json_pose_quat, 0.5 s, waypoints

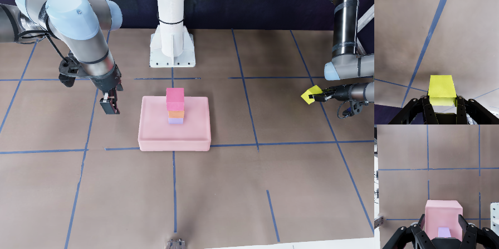R 520 -185 274, 0 -1 -100, -100 3 0, 88. L 375 711 74, -52 -26 -82, 45 -89 0, 56. Camera 857 1 807, -41 7 -91, 6 100 5
{"right": {"position": [0.520, -0.185, 0.274], "rotation": [0.003, 0.697, -0.717, 0.002], "gripper": 0.088}, "left": {"position": [0.375, 0.711, 0.074], "rotation": [0.069, 0.928, 0.219, -0.294], "gripper": 0.056}}

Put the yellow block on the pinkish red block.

{"right": {"position": [0.490, -0.340, 0.278], "rotation": [0.000, 0.701, -0.713, 0.002], "gripper": 0.087}, "left": {"gripper": 0.015}}
